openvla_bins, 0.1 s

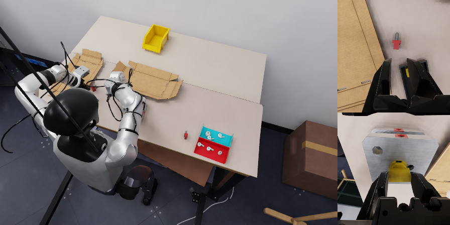R -174 -51 1013, 27 52 81, 21 -85 48, 34. L -417 -127 1088, 24 17 96, 81 51 -29, 24. Camera 937, 0 -50 -86

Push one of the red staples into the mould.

128 128 128 128 128 128 63 128 128 128 128 128 128 76
